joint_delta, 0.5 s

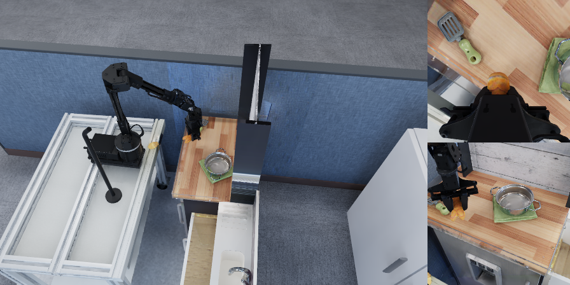R joints 20 -2 41 3 47 -22, 225 87 68, 0 1 -100, 64 -76 -1, 20. Camera 404 -693 1028, -8 62 -78, 99 13 0

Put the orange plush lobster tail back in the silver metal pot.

R499501493494510511480
